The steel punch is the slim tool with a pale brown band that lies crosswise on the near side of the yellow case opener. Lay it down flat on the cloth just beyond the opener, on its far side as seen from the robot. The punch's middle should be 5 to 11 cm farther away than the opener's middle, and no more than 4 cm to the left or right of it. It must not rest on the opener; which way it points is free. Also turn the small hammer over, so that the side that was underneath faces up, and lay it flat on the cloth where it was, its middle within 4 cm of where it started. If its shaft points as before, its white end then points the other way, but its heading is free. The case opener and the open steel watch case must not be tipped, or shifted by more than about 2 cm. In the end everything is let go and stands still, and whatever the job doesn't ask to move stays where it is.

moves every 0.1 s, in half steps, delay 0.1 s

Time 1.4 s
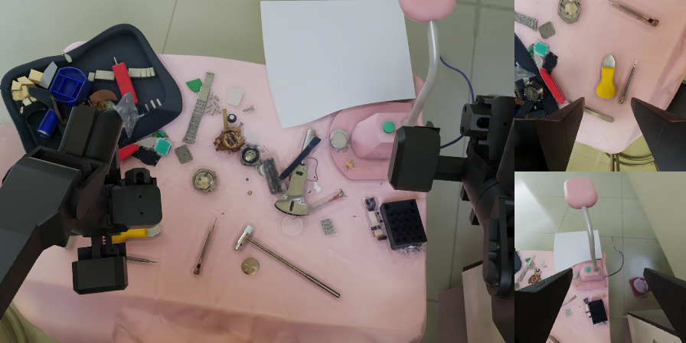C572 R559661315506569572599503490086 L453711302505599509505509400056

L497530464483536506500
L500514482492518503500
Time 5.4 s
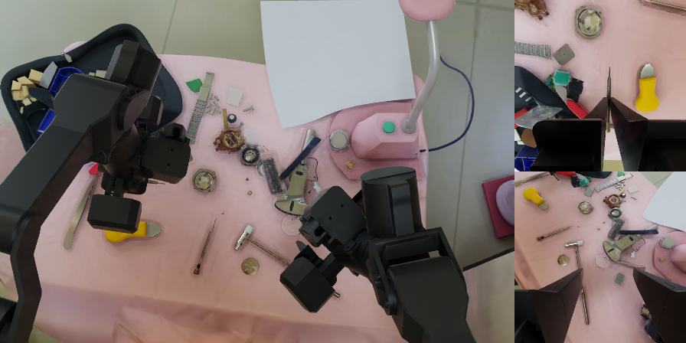C572 R518711295458584535566502576060 L460720322502600498485498401003

R470542455496472502500 L500510502
R486522477500486500500
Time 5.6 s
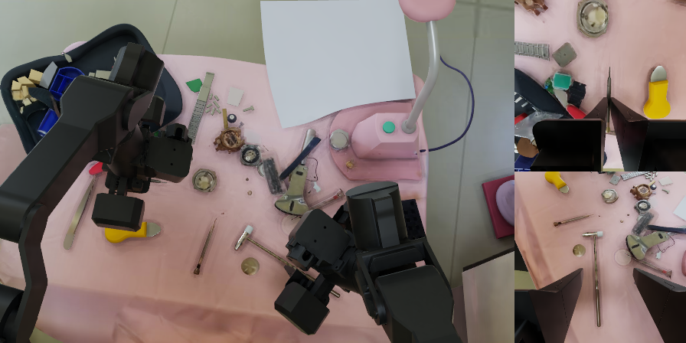C572 R515715290454584529557503582060 L460721323502600498485498401003

R495508491
hold
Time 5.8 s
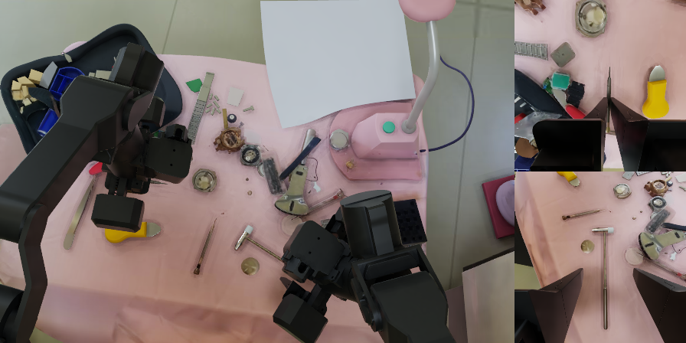C572 R515716289453584528555503583060 L460721322502600497485498401003

hold
hold
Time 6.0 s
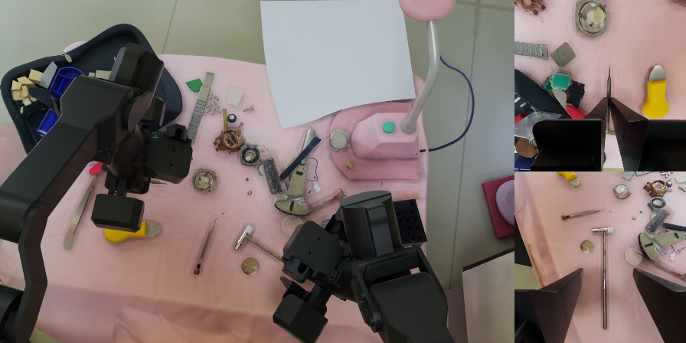C572 R515716289453584528555503583060 L460721322502600498485498401003

L500512500
L500524500
L500528500
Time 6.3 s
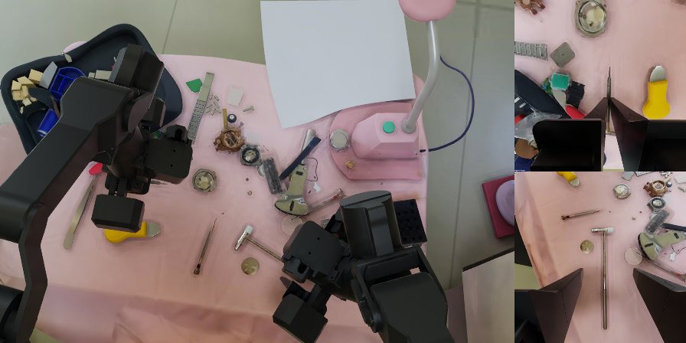C572 R515716289453584528555503583060 L460723322502600498485498401003

L498522500
L498514498
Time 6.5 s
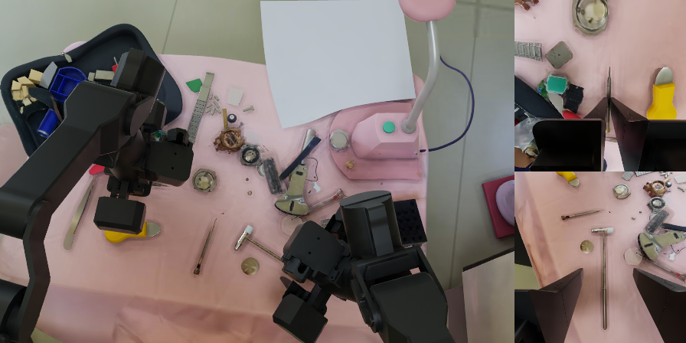C572 R515716289453584528555503583060 L460726322502600498484498401003

L500508500
L500504500500502500514
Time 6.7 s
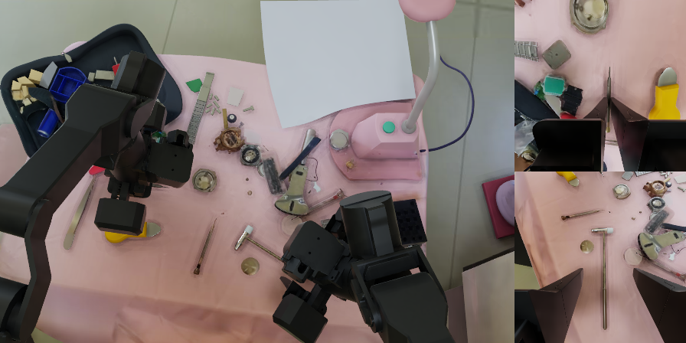C572 R515716289453584528555503583060 L460726322502600498485498401003

L500502500500502500513
L500500500500500500512
